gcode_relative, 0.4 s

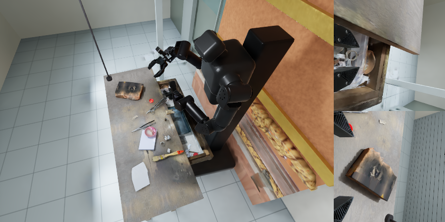R 378 -325 161, 78 25 -57, 30 -95 0, 103. L 247 -289 -22, 20 -84 -51, -97 -25 3, 38. Camera 433 690 1074, -11 -57 -82, -98 19 0

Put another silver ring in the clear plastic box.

T2 G91 G1 X4.9 Y90.5 Z56.0 A0.6 B-0.6 C-0.3 S38.4
